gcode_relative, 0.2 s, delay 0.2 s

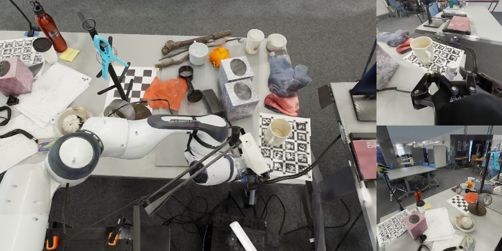R 416 -654 67, 27 -77 -58, -95 -32 -1, 64. Camera 109 -359 997, 45 -1 -89, -2 -100 0

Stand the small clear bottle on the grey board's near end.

G91 G1 X-0.4 Y1.0 Z-1.3 A0.1 B0.2 C0.0 S9.7
